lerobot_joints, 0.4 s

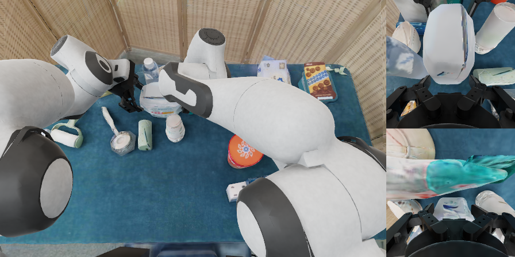R joints 16 40 8 -94 13 138 54, 635 61 76, -2 25 -97, -100 -7 0, 85. L joints 1 31 4 -109 -44 132 77, 624 216 72, 5 -47 -88, -100 -9 -1, 85. Camera 220 1 830, 37 2 -93, 7 -100 1
{"right_j1.pos": 16.5, "right_j2.pos": 39.9, "right_j3.pos": 7.9, "right_j4.pos": -94.3, "right_j5.pos": 12.8, "right_j6.pos": 137.6, "right_j7.pos": 53.7, "right_grip.pos": 100, "left_j1.pos": 0.7, "left_j2.pos": 31.5, "left_j3.pos": 4.1, "left_j4.pos": -109.3, "left_j5.pos": -43.6, "left_j6.pos": 132.3, "left_j7.pos": 76.7, "left_grip.pos": 100}

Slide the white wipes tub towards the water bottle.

{"right_j1.pos": 16.5, "right_j2.pos": 39.0, "right_j3.pos": 8.7, "right_j4.pos": -94.1, "right_j5.pos": 12.9, "right_j6.pos": 136.6, "right_j7.pos": 53.7, "right_grip.pos": 100, "left_j1.pos": 1.9, "left_j2.pos": 32.1, "left_j3.pos": 4.6, "left_j4.pos": -109.2, "left_j5.pos": -43.1, "left_j6.pos": 131.9, "left_j7.pos": 77.9, "left_grip.pos": 100}
